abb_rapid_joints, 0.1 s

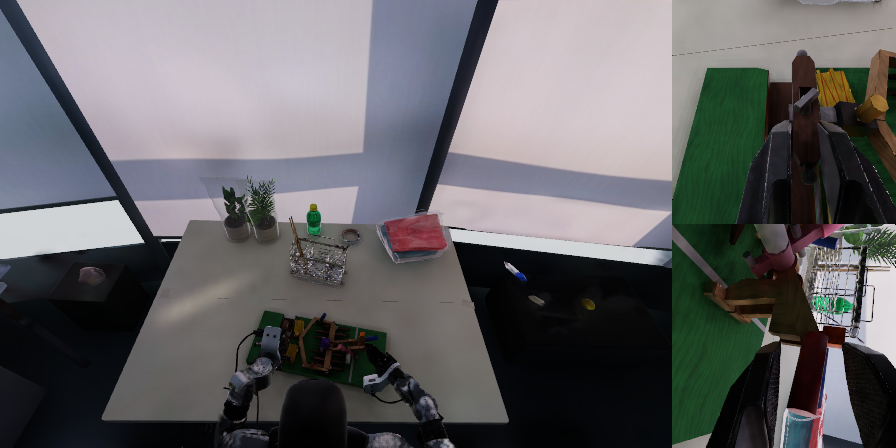R joints 5 -50 4 -11 -44 -29 8, 291 -140 99, 75 61 -24, 19 15 97, 33. L joints -17 27 4 -37 -63 74 37, 322 132 103, 85 -15 -50, -17 -99 2, 15. Camera -104 -17 1073, 69 -1 -73, 2 -100 3
T_ROB_R: MoveAbsJ [5.2,-50.0,3.7,-11.5,-43.8,-28.6,8.2], vmax, fine, tool0;
T_ROB_R: g_MoveTo 33.2;
T_ROB_L: MoveAbsJ [-16.8,26.7,4.2,-37.2,-63.0,74.0,36.9], vmax, fine, tool0;
T_ROB_L: g_MoveTo 14.6;

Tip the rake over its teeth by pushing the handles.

T_ROB_R: MoveAbsJ [4.2,-49.9,3.7,-11.5,-42.9,-28.4,9.4], vmax, fine, tool0;
T_ROB_R: g_MoveTo 34.4;
T_ROB_L: MoveAbsJ [-16.8,27.4,4.8,-36.9,-63.2,74.0,35.9], vmax, fine, tool0;
T_ROB_L: g_MoveTo 0.0;
